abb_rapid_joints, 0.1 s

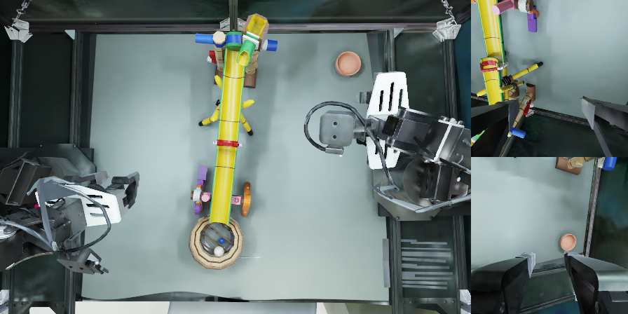R joints -14 -26 18 -20 86 -17, 132 -235 280, 38 10 -92, 92 5 38, 32. L joints -21 -27 20 25 88 69, 11 207 284, 35 -28 -89, 3 96 -29, 61. Camera 3 -2 854, 7 0 -100, 0 -100 0
T_ROB_R: MoveAbsJ [-13.6,-26.0,18.2,-20.1,86.1,-16.6], vmax, fine, tool0;
T_ROB_R: g_MoveTo 32.3;
T_ROB_L: MoveAbsJ [-20.5,-27.0,19.9,25.0,88.2,68.7], vmax, fine, tool0;
T_ROB_L: g_MoveTo 61.0;

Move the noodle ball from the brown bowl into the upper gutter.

T_ROB_R: MoveAbsJ [-13.7,-25.9,19.4,-20.1,87.2,-17.2], vmax, fine, tool0;
T_ROB_R: g_MoveTo 32.2;
